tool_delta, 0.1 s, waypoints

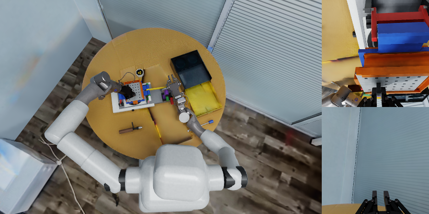R 59 1025 529, -33 -46 83, 94 -7 33, 13. L -169 1080 437, 50 86 9, -18 1 98, 8. Camera 1227, 0 95 31, 100 0 0

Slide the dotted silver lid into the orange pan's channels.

R499500500500499500499 L500509500501500500492
